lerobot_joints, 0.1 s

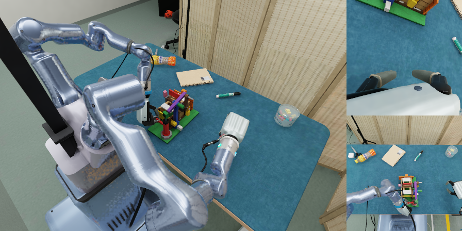R joints -11 -87 58 -82 -146 39 33, 378 -322 164, 29 50 -82, 89 18 42, 26, tips -6 72 133, -4 121 140, -12 86 85, -30 85 81, -49 91 78. L joints -74 -102 -52 -68 -108 72 -28, 271 -30 74, 57 -35 -74, -81 -13 -57, 29, tips -8 69 135, -6 122 142, 5 86 86, 23 87 81, 41 93 79. Camera -130 -521 780, 49 47 -73, 68 -73 0
{"right_j1.pos": -11.4, "right_j2.pos": -87.4, "right_j3.pos": 58.3, "right_j4.pos": -82.0, "right_j5.pos": -145.6, "right_j6.pos": 38.7, "right_j7.pos": 32.5, "right_grip.pos": 26, "right_thumb_x.pos": -5.7, "right_thumb_y.pos": 72.0, "right_thumb_z.pos": 133.1, "right_index_x.pos": -4.2, "right_index_y.pos": 121.2, "right_index_z.pos": 140.0, "right_middle_x.pos": -12.1, "right_middle_y.pos": 86.0, "right_middle_z.pos": 85.1, "right_ring_x.pos": -30.1, "right_ring_y.pos": 85.5, "right_ring_z.pos": 80.6, "right_little_x.pos": -49.2, "right_little_y.pos": 91.0, "right_little_z.pos": 77.9, "left_j1.pos": -74.4, "left_j2.pos": -102.4, "left_j3.pos": -51.6, "left_j4.pos": -67.7, "left_j5.pos": -108.5, "left_j6.pos": 71.8, "left_j7.pos": -27.9, "left_grip.pos": 29, "left_thumb_x.pos": -8.1, "left_thumb_y.pos": 68.7, "left_thumb_z.pos": 134.5, "left_index_x.pos": -6.1, "left_index_y.pos": 121.7, "left_index_z.pos": 141.7, "left_middle_x.pos": 4.7, "left_middle_y.pos": 86.0, "left_middle_z.pos": 85.6, "left_ring_x.pos": 22.6, "left_ring_y.pos": 87.0, "left_ring_z.pos": 81.0, "left_little_x.pos": 41.2, "left_little_y.pos": 93.4, "left_little_z.pos": 78.5}

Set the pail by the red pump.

{"right_j1.pos": -11.4, "right_j2.pos": -87.4, "right_j3.pos": 58.3, "right_j4.pos": -82.0, "right_j5.pos": -145.6, "right_j6.pos": 38.7, "right_j7.pos": 32.5, "right_grip.pos": 30, "right_thumb_x.pos": -5.7, "right_thumb_y.pos": 72.5, "right_thumb_z.pos": 133.0, "right_index_x.pos": -4.1, "right_index_y.pos": 120.8, "right_index_z.pos": 139.9, "right_middle_x.pos": -12.1, "right_middle_y.pos": 85.9, "right_middle_z.pos": 85.2, "right_ring_x.pos": -30.1, "right_ring_y.pos": 85.5, "right_ring_z.pos": 80.6, "right_little_x.pos": -49.2, "right_little_y.pos": 91.0, "right_little_z.pos": 77.9, "left_j1.pos": -71.9, "left_j2.pos": -103.0, "left_j3.pos": -52.2, "left_j4.pos": -66.4, "left_j5.pos": -109.5, "left_j6.pos": 71.9, "left_j7.pos": -23.2, "left_grip.pos": 0, "left_thumb_x.pos": -8.1, "left_thumb_y.pos": 68.5, "left_thumb_z.pos": 134.5, "left_index_x.pos": -6.1, "left_index_y.pos": 121.5, "left_index_z.pos": 141.7, "left_middle_x.pos": 4.7, "left_middle_y.pos": 86.0, "left_middle_z.pos": 85.6, "left_ring_x.pos": 22.6, "left_ring_y.pos": 87.0, "left_ring_z.pos": 81.1, "left_little_x.pos": 41.2, "left_little_y.pos": 93.4, "left_little_z.pos": 78.5}
